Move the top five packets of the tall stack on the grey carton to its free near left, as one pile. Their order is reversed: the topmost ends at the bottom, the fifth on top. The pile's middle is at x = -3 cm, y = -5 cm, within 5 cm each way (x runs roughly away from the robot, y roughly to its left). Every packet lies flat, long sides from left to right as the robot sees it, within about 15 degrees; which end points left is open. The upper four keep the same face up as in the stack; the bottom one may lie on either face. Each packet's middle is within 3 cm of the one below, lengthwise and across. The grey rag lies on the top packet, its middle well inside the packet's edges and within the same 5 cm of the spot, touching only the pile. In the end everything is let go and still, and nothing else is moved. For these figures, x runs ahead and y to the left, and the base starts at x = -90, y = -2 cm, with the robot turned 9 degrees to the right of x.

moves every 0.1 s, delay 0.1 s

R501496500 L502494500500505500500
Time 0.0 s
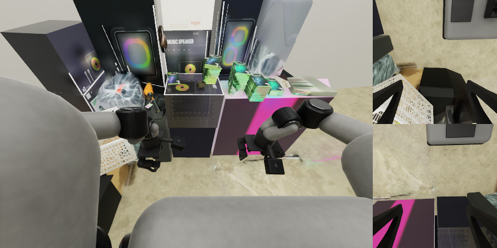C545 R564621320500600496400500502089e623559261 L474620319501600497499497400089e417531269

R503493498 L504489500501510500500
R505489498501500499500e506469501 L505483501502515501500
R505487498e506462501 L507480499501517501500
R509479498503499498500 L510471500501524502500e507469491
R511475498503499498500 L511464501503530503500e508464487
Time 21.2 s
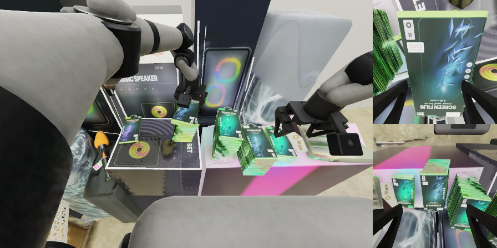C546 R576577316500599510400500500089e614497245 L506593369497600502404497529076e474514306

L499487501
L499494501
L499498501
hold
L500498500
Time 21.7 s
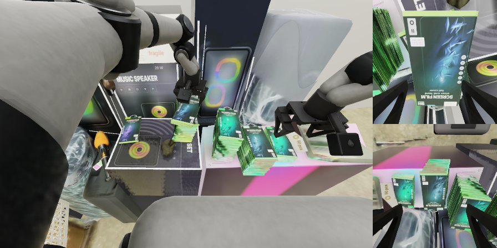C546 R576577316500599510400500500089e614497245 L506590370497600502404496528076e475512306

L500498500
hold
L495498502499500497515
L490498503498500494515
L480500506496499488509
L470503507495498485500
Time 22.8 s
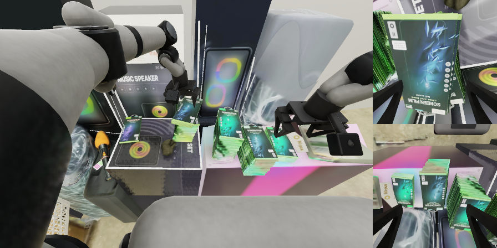C546 R577577318500599510400500500089e616498247 L502594373511599496405512529089e469519310

L501497502
L500497503
L501497503
L500498502
hold
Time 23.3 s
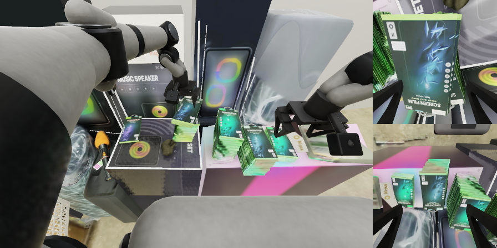C546 R577577318500599510400500500089e616498247 L502593373511599497405511529089e469518310

hold
hold
L503500500501500502500
L506502499
L509504497501500504500
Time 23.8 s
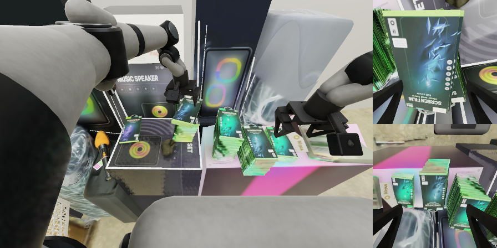C546 R577577318500599510400500500089e616498247 L503593374511599498405511529089e470518310

L509506497501500504500
L508504497501501504500
L507503497500501504500
L503502497500500503500
L502501498
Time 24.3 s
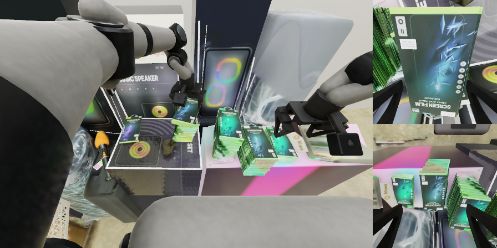C546 R577577318500599510400500500089e616498247 L507595373506600500404506529089e473517310

L498500499
L498500498
L498500498
L498500498
L498500499
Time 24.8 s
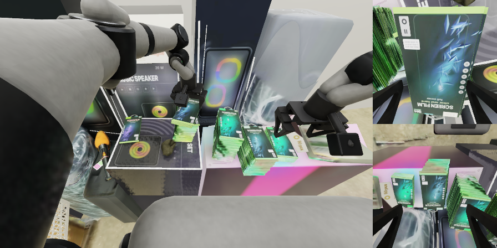C546 R577577318500599510400500500089e616498247 L507595373505600500404505529089e474517309

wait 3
L499500500
L497500499500500501500
L500500499
L503500499
L505500500501500502500
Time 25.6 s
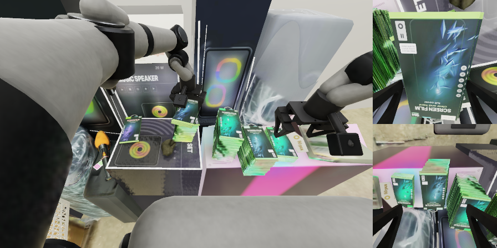C546 R577577318500599510400500500089e616498247 L506596372504600499404504528089e474517309

L505501500501501504500
L507501499501501505500
L507500499502501505500
L504499501502500503500
L503498501
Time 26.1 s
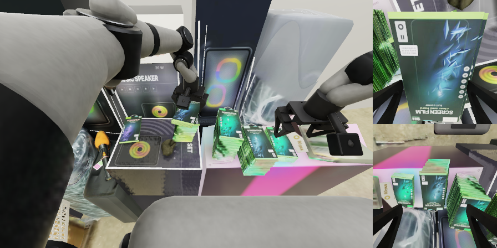C546 R577577318500599510400500500089e616498247 L507597372496600502404496528089e476516309

L504499500500500501487
L503500500500501501487
L504499500500501500491
L502499500500500500492
L500499500500500500492
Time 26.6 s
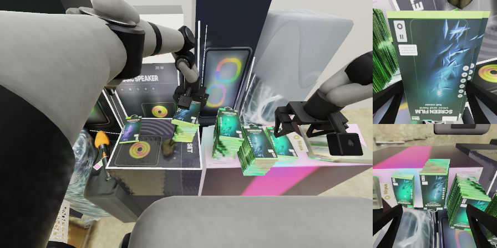C546 R577577318500599510400500500089e616498247 L508597372495600502404495529085e477515309

L501493500
L502486500
L501481500
L503479500
L500487500
L499494501
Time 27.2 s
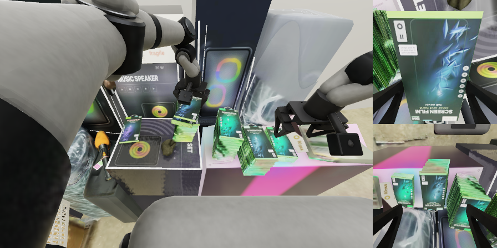C546 R577577318500599510400500500089e616498247 L508591372496600502404496529085e478513308

hold
hold
hold
hold
L496499497500496500490
L492499494500492500490
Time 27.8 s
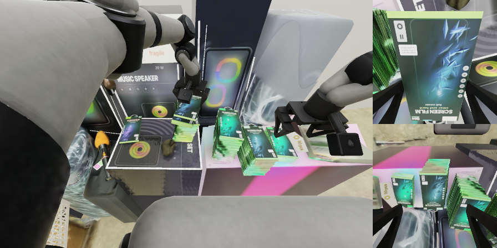C546 R577577318500599510400500500089e616498247 L509591371497600501404497527085e476511307

L482499492501486501490
L476497491502481500490
L470497486502475500490
L465497483502470500490
L462496482501468500490
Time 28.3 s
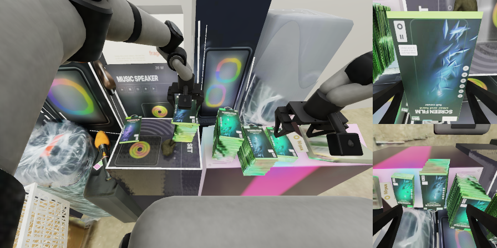C546 R577577318500599510400500500089e616498247 L499592364497600501400497492085e467503300

L462496481501468500490
L463497481501468500490
L463498479501469499490
L463498480501468499490
L464498479501468500490e471490470
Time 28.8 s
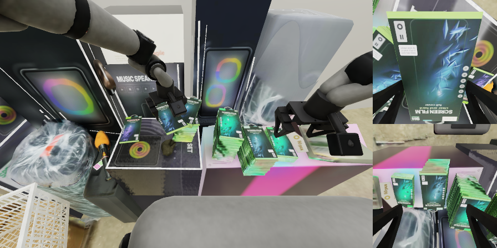C546 R577577318500599510400500500089e616498247 L482593354498600500419498441085e455495287

L465503478501468500490e470495472
L465508477501468498490
L463520478501468498490
L462531477501468499490
L464540475501468499490e472518492
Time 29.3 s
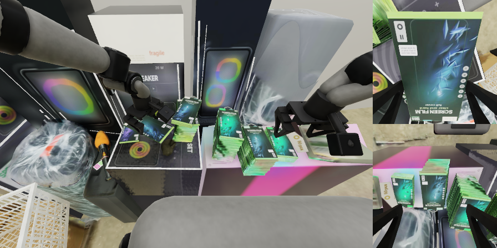C546 R577577318500599510400500500089e616498247 L464600345498600501463500407085e443495278

L465546473500468498490e469525495
L468550475500472498490
L472550479500476499490
L485541487500486499490
L490533492499493500490e489524508
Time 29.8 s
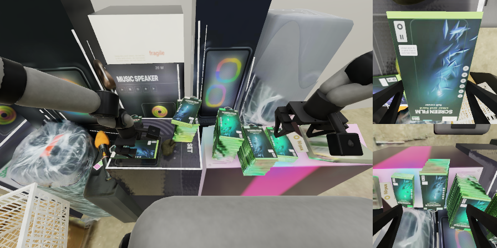C546 R577577318500599510400500500089e616498247 L451623334500600500504500400085e434505279

L495520498e491518505
L497514499
L495508497500499501514
L495503500501500501506
L496500501501500501505
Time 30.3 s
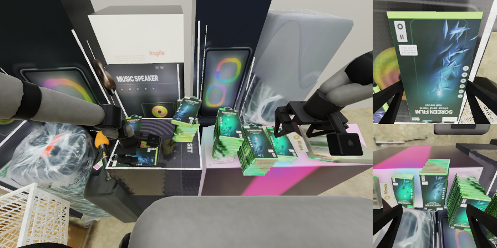C546 R577577318500599510400500500089e616498247 L451629334501600499506499400088e432511281

L496500501
L496499501
L497499501
L498499501
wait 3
L499493500
L499488500
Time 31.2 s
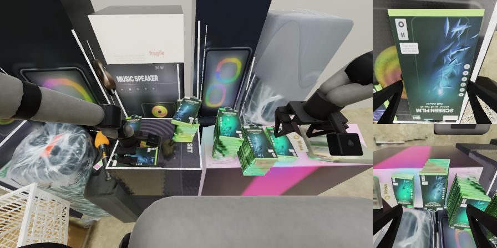C546 R577577318500599510400500500089e616498247 L450629334500600500506500400089e432510280

L503474503501505500500
L508464504500510499500
L514459512500519498500
L517459517501526498500e500485487
L520461518501529498500e500489491
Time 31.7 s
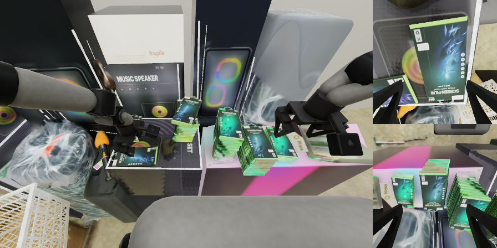C546 R577577318500599510400500500089e616498247 L454613340501600502481503402089e433504276

L520461519501528498500
L519462519501528498500
L518461522502529498500
L521467521501530499500
L521473520501529499500
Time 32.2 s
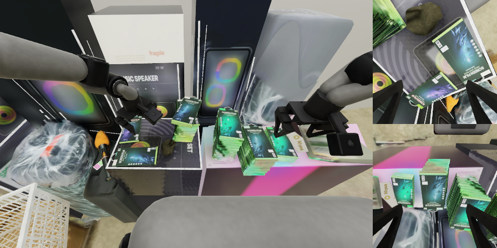C546 R577577318500599510400500500089e616498247 L464595350507600504436508424089e435501276

L523481521501529499500
L524487520500529499500
L525494520499530499500
L526496521500530499500
L527498522500530499500
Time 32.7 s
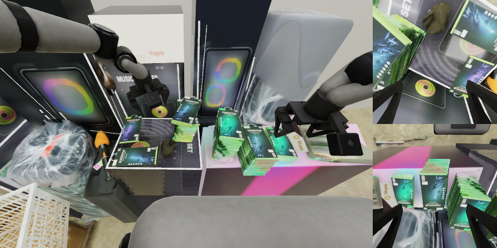C546 R577577318500599510400500500089e616498247 L474586362510599503407511465089e442505289

L529498522500530498500
L530498522500530497500e526529538
L530499521500530497500e531533538
L534508516499527498500
L542516512498526499500
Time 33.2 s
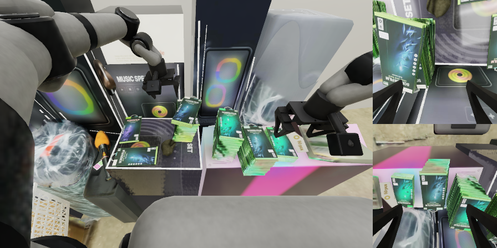C546 R577577318500599510400500500089e616498247 L485583375513599500402513514089e455516305

L546525499498517500500
L545526491499508502500
L531520492501503503500
L516511495501501503500
L509500500e508492499
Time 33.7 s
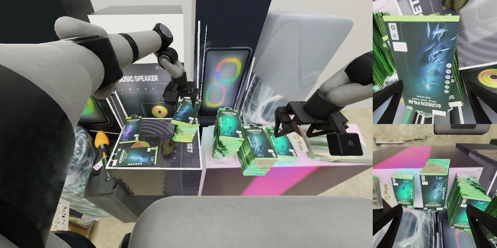C546 R577577318500599510400500500089e616498247 L502594374511599497405512528089e465522311

L504499499e507493499
L504497500
L502497501
L501497501
L502497501
L502497501
L502498500
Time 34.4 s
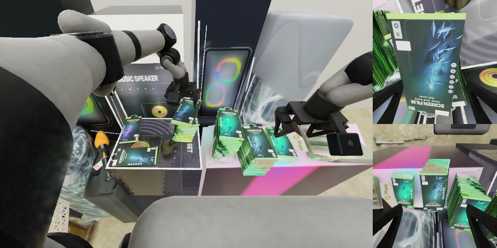C546 R577577318500599510400500500089e616498247 L502595373510599498405510528089e466521310

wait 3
L501501500500500501500
L502503500501500502500
L504504500501500504500
L505506498501501504500
L507504498501501503500
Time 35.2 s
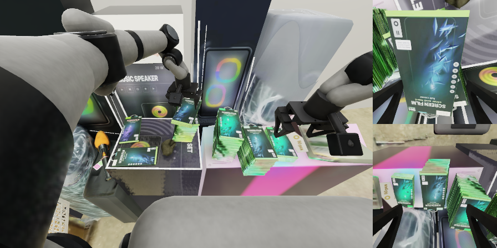C546 R577577318500599510400500500089e616498247 L504596374507600499404507528089e468520310

L504503498501500503500
L503500499
L503499499
L502499499
hold
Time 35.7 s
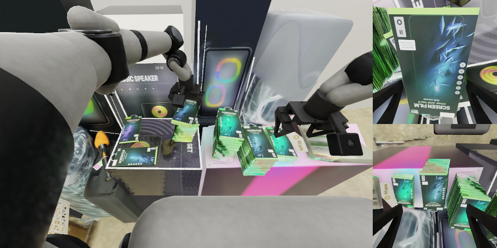C546 R577577318500599510400500500089e616498247 L505597373504600500404504528089e469520310

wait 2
L501500498
L501500498499501500500
L502500498
L503500498
L503501499501500502500
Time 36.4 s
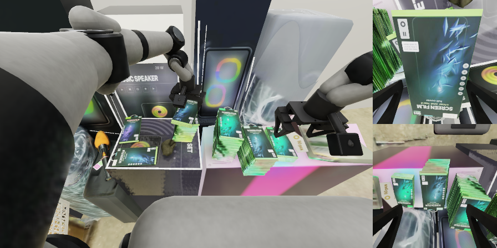C546 R577577318500599510400500500089e616498247 L506597373504600500404504529089e470520310

L503502498501500504500
L503501499501500505500
L505500500502500505500
L502500500502500503500
L500500500501500502500
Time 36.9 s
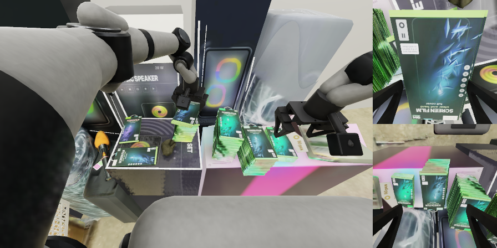C546 R577577318500599510400500500089e616498247 L507598372497600502404496529089e472519310

L500499500500500501487e505497499
L498499500500500501487
L501499500500500500491
L501499500500500499492
L500499500500499499492
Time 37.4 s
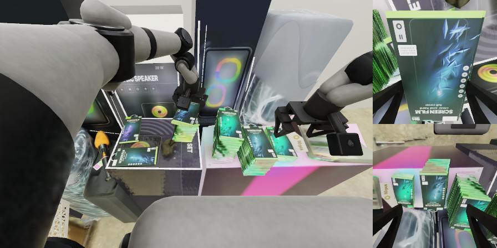C546 R577577318500599510400500500089e616498247 L507598372495600503405494529085e473518310

L500493500
L500486499
L500481500
L498481500
L495489501
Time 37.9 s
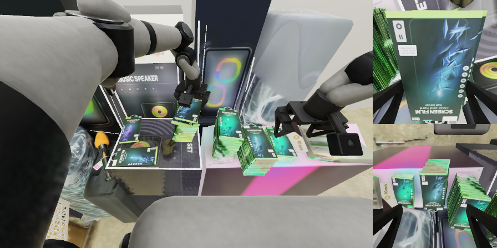C546 R577577318500599510400500500089e616498247 L509593372497600502404497529085e473516309

L496495500
L497499500
L497499500
L497499500
L497499500
L498499500
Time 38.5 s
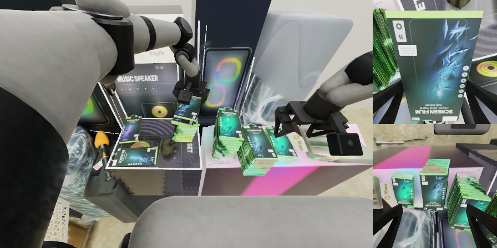C546 R577577318500599510400500500089e616498247 L508592372496600503404496529085e473514308

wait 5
L496499497500497500490
L492499495500493500490
L485499492501486500490
L479498491501481500490
L472497486501475499490
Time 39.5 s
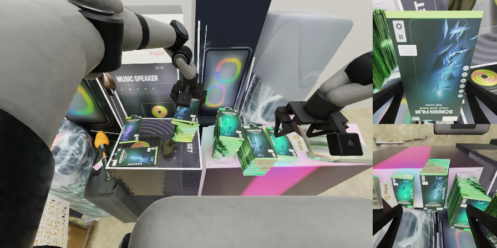C546 R577577318500599510400500500089e616498247 L503593368495600500401495513085e468510304

L468496484502471499490
L464496481502469500490
L465496482502468499490
L467496481501468499490
L466497481501469499490
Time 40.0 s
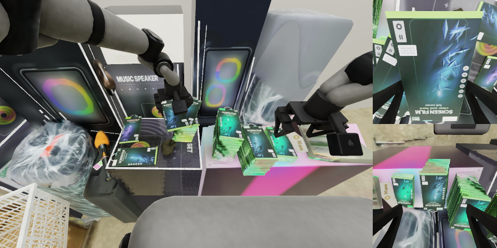C546 R577577318500599510400500500089e616498247 L488593358496600500408497460085e455500292

L467498480502469499490
L467498480502468499490
L468502480501469499490e476493473
L468506480501469499490e476498475
L466519477501468499490
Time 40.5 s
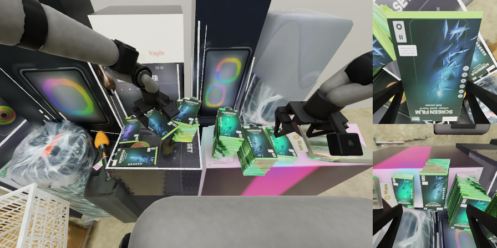C546 R577577318500599510400500500089e616498247 L471595349497600500443498418085e445495281

L465529476501468499490
L466536477501469498490
L467540476501469498490e476520494
L470545477501473499490e476526499
L475548479500476498490
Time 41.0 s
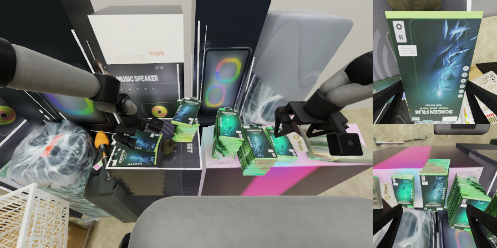C546 R577577318500599510400500500089e616498247 L453613337498600500492499400085e436501276

L488539489500486499490
L495531496501494499490
L499519502
L502512504
L503506503501500500514
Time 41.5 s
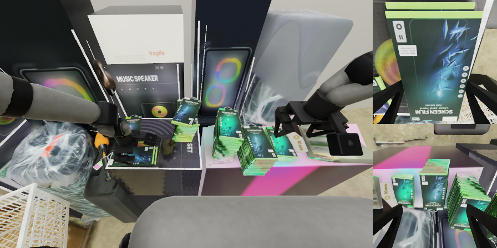C546 R577577318500599510400500500089e616498247 L449627333499600499505499400085e432509280

L503501504501500500506e496505500
L502499504501500500505e496503499
hold
L498501497
L498501498
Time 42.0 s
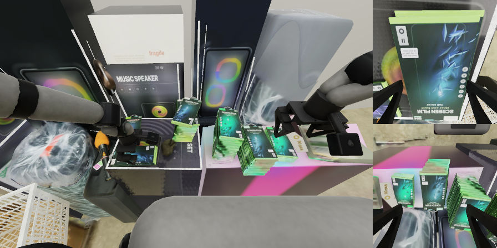C546 R577577318500599510400500500089e616498247 L450627335500600501505501400089e431511280

L498500498
hold
hold
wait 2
L501493501
L501488500
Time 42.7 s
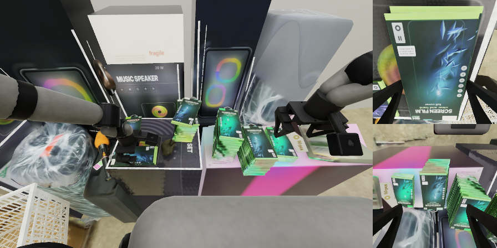C546 R577577318500599510400500500089e616498247 L450628334499600500505500400089e431510279

L503474505501505500500
L505463509501510499500
L512459517502519498500
L516461522503526498500
L518462523503529498500
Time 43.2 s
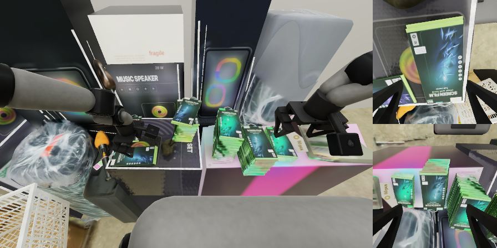C546 R577577318500599510400500500089e616498247 L455613338502600500481501402089e432504275

L517461525503529498500
L520460527503529498500e503494501
L520463526503529498500e503497505
L520469524502528498500
L516477521501528499500
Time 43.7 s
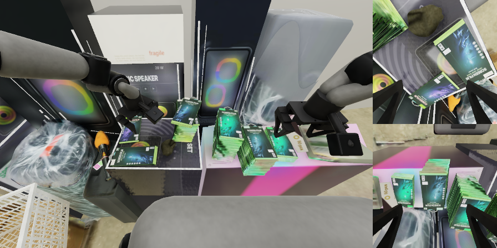C546 R577577318500599510400500500089e616498247 L464595350506600503435507424089e435501277

L523483523501529498500
L525485526502530498500
L525492525501529498500
L526495525501529498500
L528496525501530497500
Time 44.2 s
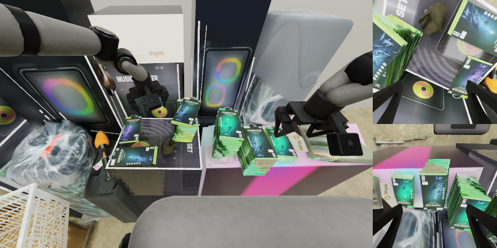C546 R577577318500599510400500500089e616498247 L473588362509600502406509466089e442506290

L529496524501530497500
L530496524500529497500
L531497523500529496500
L538505519500528496500e535538536
L544514512499526497500
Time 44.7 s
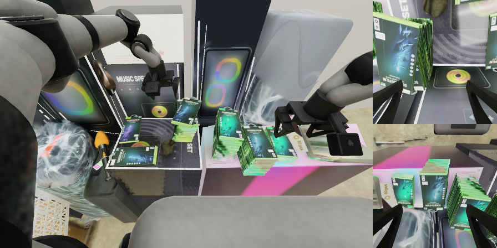C546 R577577318500599510400500500089e616498247 L485584376513599501402512516089e455517305

L544527498498516500500
L544526490498507501500e527499505
L532519492500502502500e519493500
L522506496501501501500
L511495502
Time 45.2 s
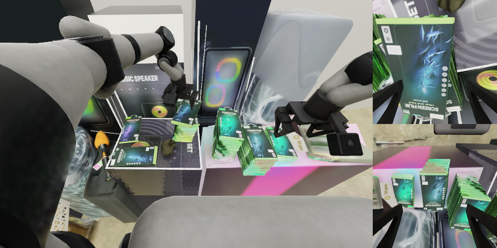C546 R577577318500599510400500500089e616498247 L501596374510599498405510529089e466522311

L504497500
L503498499
L503498499
L503498499
L503499500
L503499499
